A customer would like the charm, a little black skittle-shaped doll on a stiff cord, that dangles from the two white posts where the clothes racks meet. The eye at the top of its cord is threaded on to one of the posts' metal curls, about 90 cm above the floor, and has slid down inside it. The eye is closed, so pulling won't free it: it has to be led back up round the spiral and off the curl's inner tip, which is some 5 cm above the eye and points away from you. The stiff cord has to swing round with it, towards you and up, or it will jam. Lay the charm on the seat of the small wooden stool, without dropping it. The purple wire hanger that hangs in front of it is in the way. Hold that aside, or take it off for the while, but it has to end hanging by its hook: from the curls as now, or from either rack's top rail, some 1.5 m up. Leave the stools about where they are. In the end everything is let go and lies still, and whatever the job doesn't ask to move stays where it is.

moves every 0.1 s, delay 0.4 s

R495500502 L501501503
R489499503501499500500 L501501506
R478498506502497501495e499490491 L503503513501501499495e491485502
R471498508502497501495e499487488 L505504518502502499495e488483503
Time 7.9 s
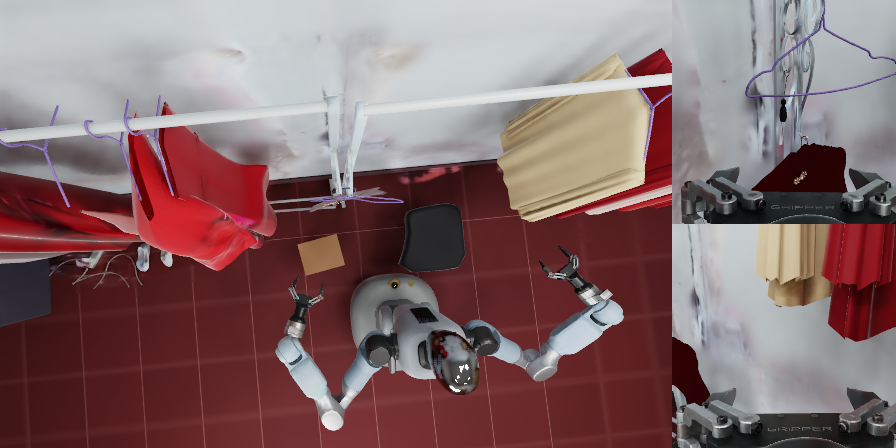C587 R726821233441526577580502560104e717833112 L472815214528529592596501471104e495823067

R460503510502496500490 L506510523501502499491
R451499512504495500493 L506509528502502499493
R441497515504494501488e499501499 L507508531503503498490
R435496517505493501491e501498501 L507508532503503498493
R432499516505493500487 L506508533503503498489e475496521
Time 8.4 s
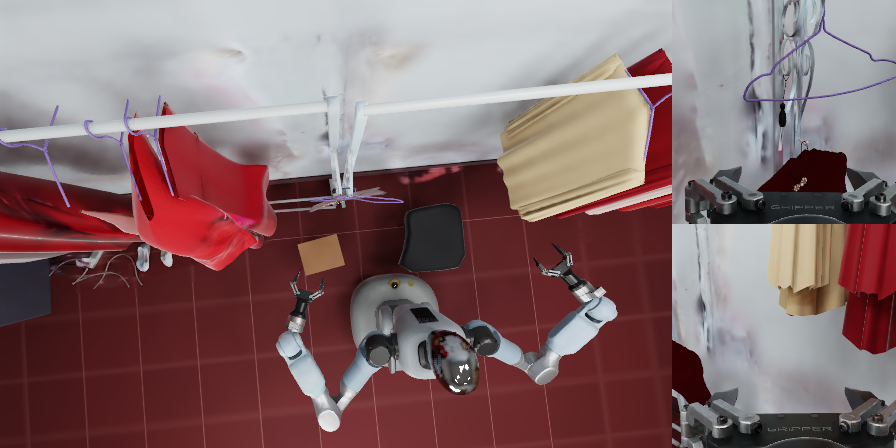C587 R715821237439522576578501563098e717831110 L473817221529527592595501469098e490820070

R430497517505493501491 L507508533503503499492e475495523
R430495516505492501487 L506510533502502499489
R430495516505492501491 L507510532502503498493
R431495515505494501487 L507509532503503498490
R430496514505495500491 L505509533503502499493
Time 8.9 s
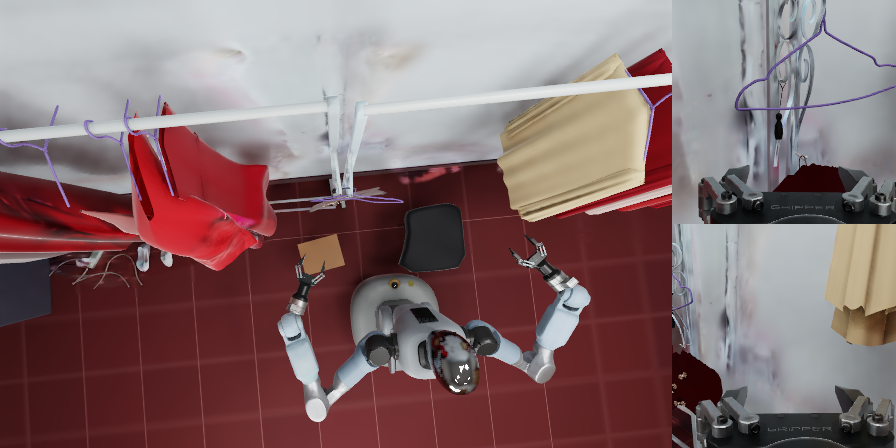C587 R685819247432514572572496569080e718833112 L477820238534520592594501465082e478820080

R430495511505496500487 L505509533502502499490
R430494510505496500491 L506509533502503498493
R429494508504498499488 L505510533502503498489
R430494507504499499491 L504511533502502499492
R428494504504499499488 L504510533503502499489
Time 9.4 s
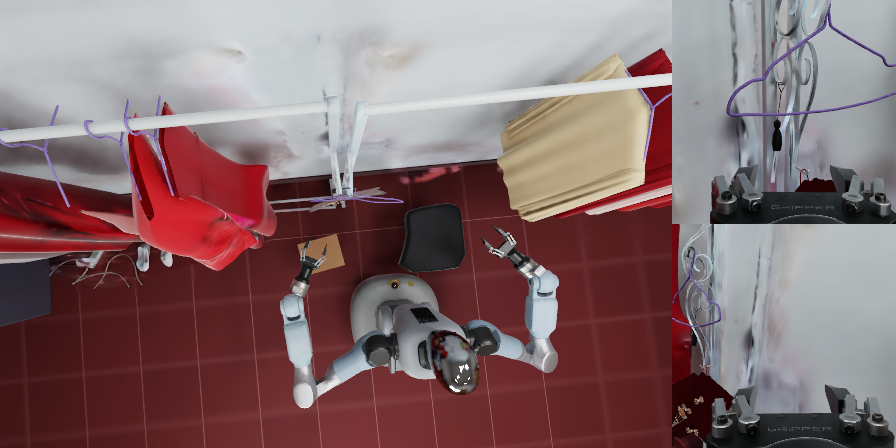C587 R655817257427508567567490574064e722831122 L480824253538515591592502461070e468817093

R430496505504501499491 L505510533503502499493
R429496504504500498488 L504511533502502499490
R430497504503500498492 L505511533502502499493
R436498508503501498490 L503511532502502499490
R440502510502500498493 L503512530501502499493
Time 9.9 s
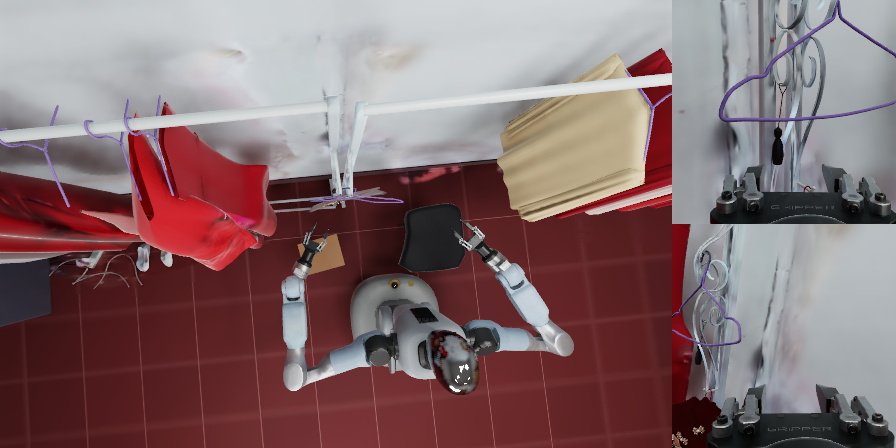C587 R618813265428502570568483571045e728812149 L484828272544508590590502456053e458811113

R450501513502500498493 L502511525501501500492
R458499516 L502510521501501500495
R469499515 L501508514
R477499514501501500500 L500506509
R487500512 L499503504
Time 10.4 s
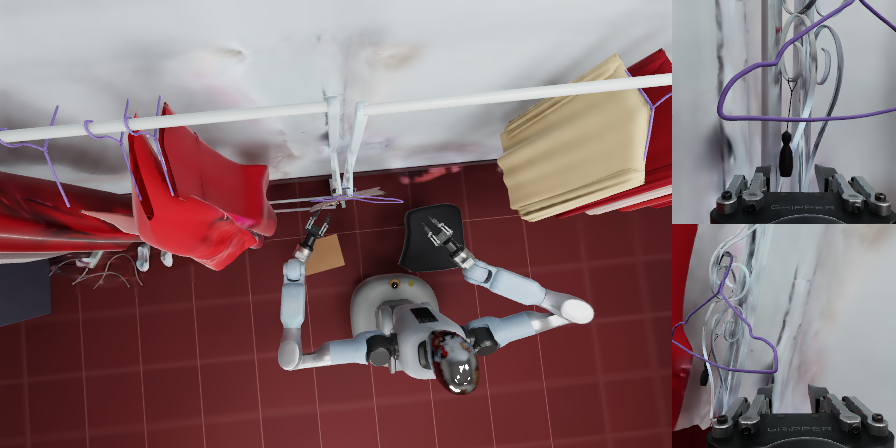C587 R587811271430500571569477568032e719779187 L488831288547503588588502452040e453803132

R491500508 L499502502
R497500506
R499500502
hold
hold
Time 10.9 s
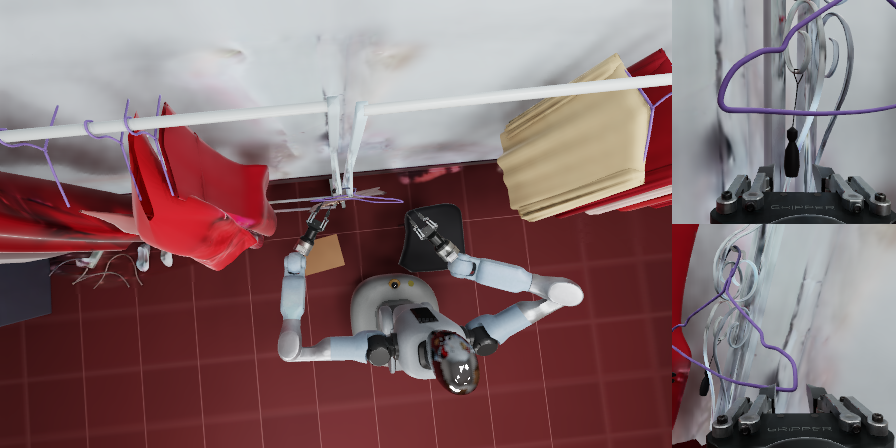C587 R576810277430499572570476568030e707771202 L488833292548503588588502452037e453801140

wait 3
R496500506 L503501504
R492500511 L506503509
R488501519 L511506517500501500500
R485501524 L512509523
R487501522 L512509523
R489499517 L511508521
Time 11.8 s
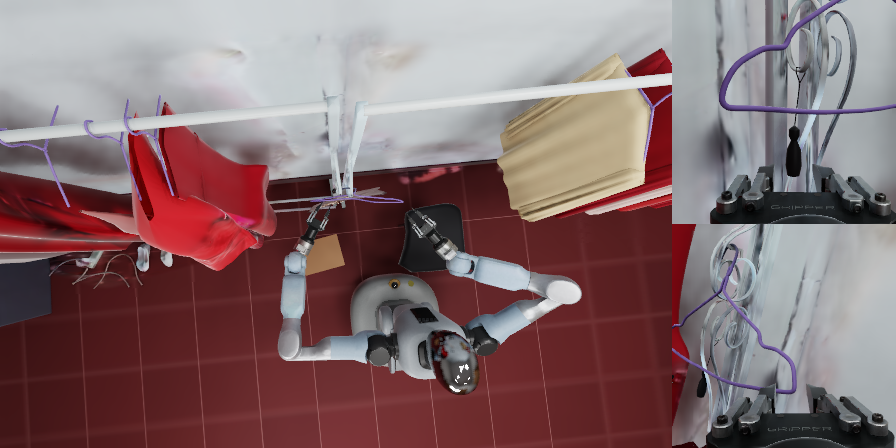C587 R575810279430499572570476568030e705771204 L489833293547503588588502452037e453801142

R492500511 L509505517
R494499508 L507502514
R497500504 L504499510
L503498507
R500500500500499500494 L501498503501500499494
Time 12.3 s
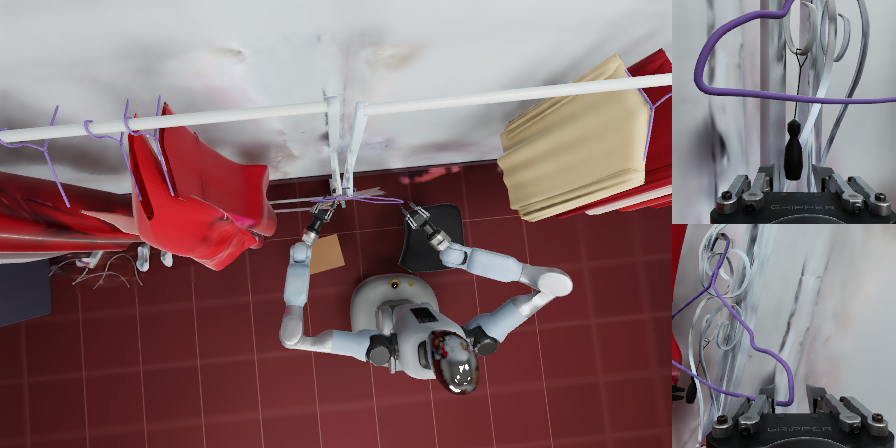C587 R568811289430499572570476568030e698770211 L496837305548503587587502452037e454798155

R500500500500499500494 L500499501501500499494
R501500502500500500488 L500500500500500500488
R501500501500500500488 L501498500500500500488
R500500500500500500488 L501498500500500500488
R500500500500500500490 L501498500500501500488
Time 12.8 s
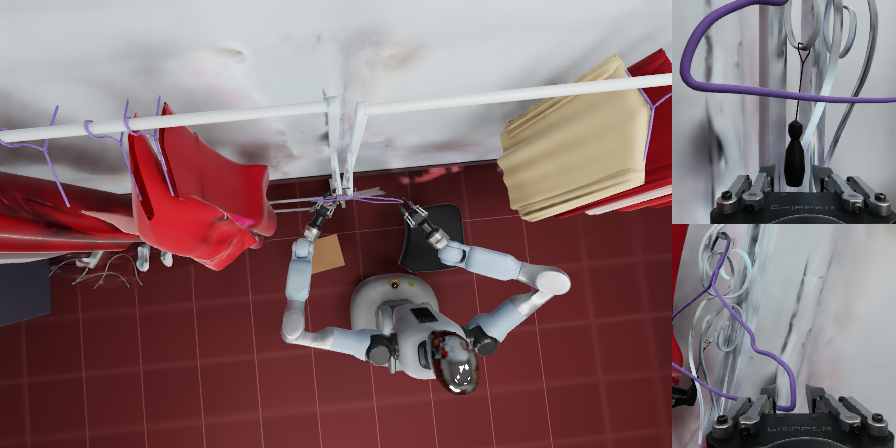C587 R567811289430499571569476568025e697770212 L496837307548502588588501452033e455798159

R500501500500500500492 L501499500500501500489
R500501500500500500494 L500499501500500500489
R500500500500500500495 L500500500500500500494
R500500500500500500495 L500500500500500500494
R500500500500500500495 L501500500500500500494
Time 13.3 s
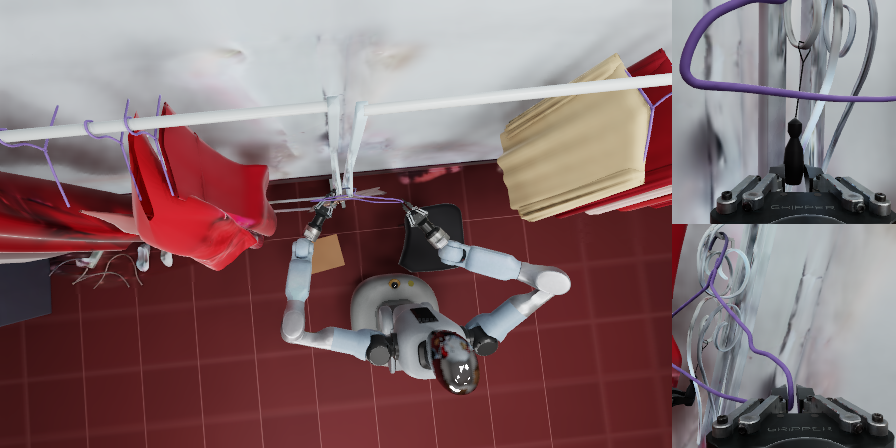C587 R567811290430499571569476568008e697770212 L497837307548502587587501452019e455798159

R500500500500500500504 L501500500500500500504
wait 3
R502496497498500498500
R505493495496500496500
R509482493496500494500
R511477493496499491500
R512471495497499490500
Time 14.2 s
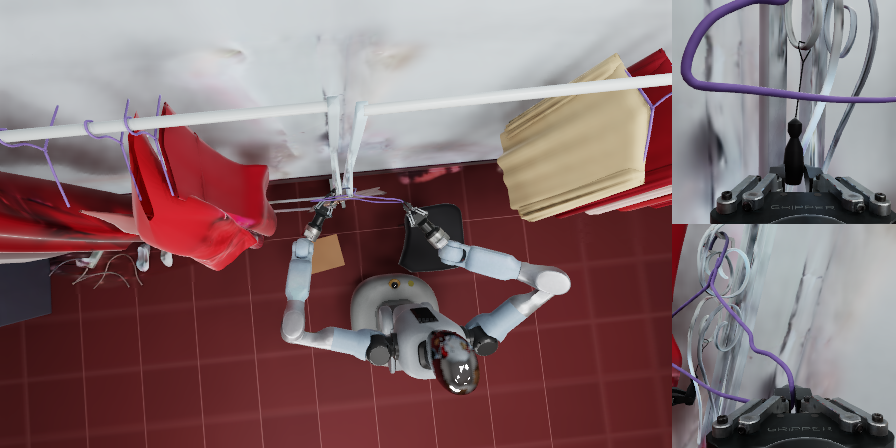C587 R568811290430501571569476568006e698769210 L497837308548502588588501452019e455798159

R512469498499499490500
R512468501500499490500
R512468503500499490500
R510467503500499490500
R510466504500500490500
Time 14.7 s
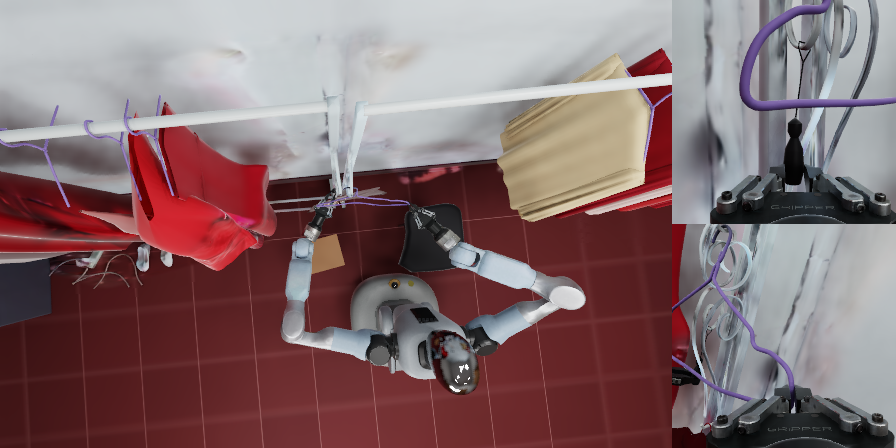C587 R574801286431519569564471571005e703762201 L497837308548502588588501452019e455798159

R508466504500500490500
R506466504500499490500
R505466505500499490500 L496498491500501500500
R505466505501499490500e480467482 L493497483499502500500
R503472504501499492500e479467480 L490495480498503499500
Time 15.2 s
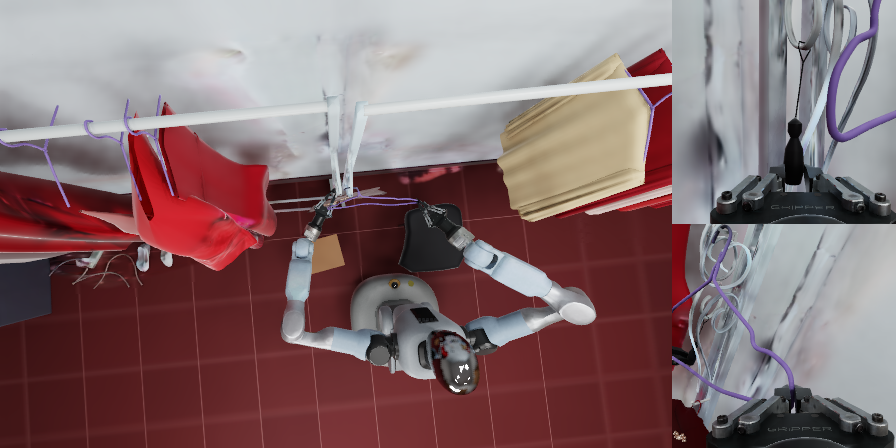C587 R580789287434533568556462573005e704755193 L497837308548502588588501452019e455798158

R504479505501500494500 L491493480498503498500
R503489504500501497500 L490491480498503496500
R502495502e490486488 L491489480498503496500
Re489484486 L491488482497502495500
R501498501 L492487482497502495500
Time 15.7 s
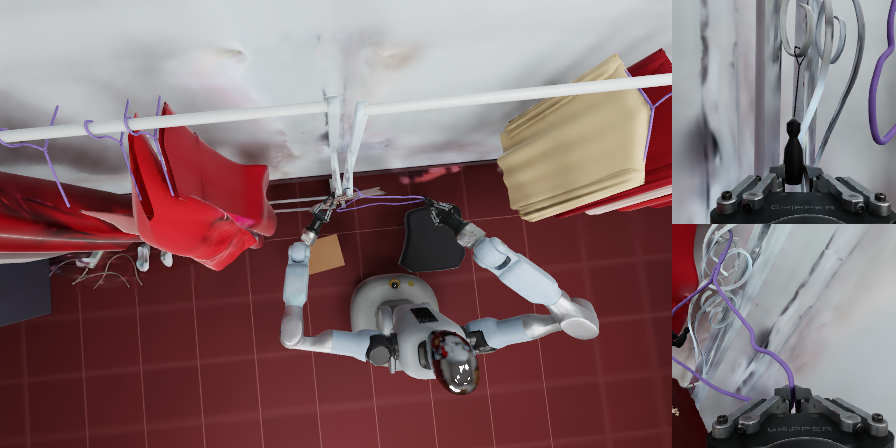C587 R582774288439545565546453575005e696742186 L494835300552504585585499448019e454799151

L493485483497502494500
L494483484496502493500
Re490487487 L494482485496501492500
Re488485485 L494480485496500492500
L496487491498500495500
